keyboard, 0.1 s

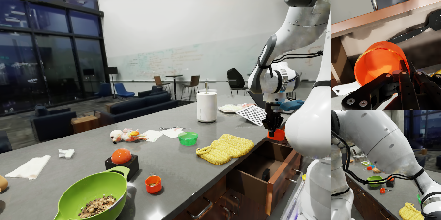R 514 345 761, 0 100 -2, -92 -1 -40, 5. Camera 410, -2 23 97, 100 7 0

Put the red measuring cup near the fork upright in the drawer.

> d1 f19 w1 x5
